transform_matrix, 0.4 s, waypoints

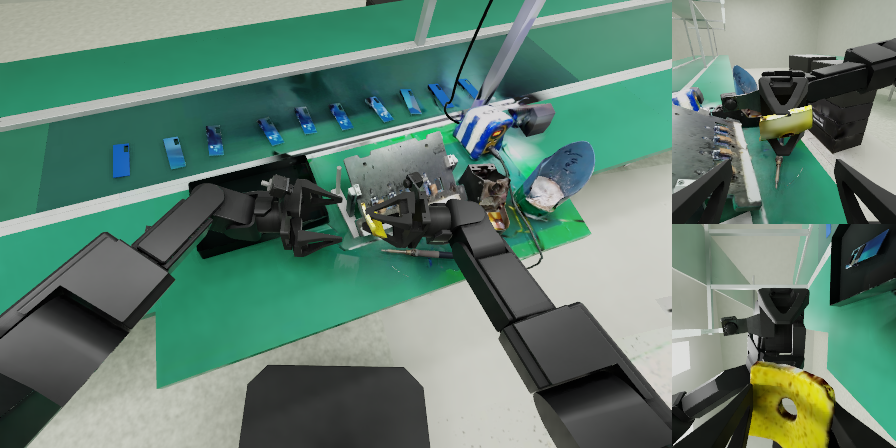R 489 -40 169, 0 100 1, 0 1 -100, 45. L 489 22 170, 0 -100 0, -100 0 0, 79. Base. Camera 218 29 630, 49 -2 -87, 1 -100 3
right matrix: 1.000 -0.001 0.001 0.489 -0.001 0.007 1.000 -0.040 -0.001 -1.000 0.007 0.169; gripper: 0.045
left matrix: 0.001 -1.000 -0.003 0.489 -0.004 0.003 -1.000 0.022 1.000 0.001 -0.004 0.170; gripper: 0.079
base: 0.000 0.000 0.000

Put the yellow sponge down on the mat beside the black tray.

right matrix: 1.000 0.003 -0.002 0.490 0.002 0.004 1.000 -0.039 0.003 -1.000 0.004 0.170; gripper: 0.035
left matrix: 0.002 -1.000 -0.002 0.489 -0.004 0.002 -1.000 0.022 1.000 0.002 -0.004 0.171; gripper: 0.080
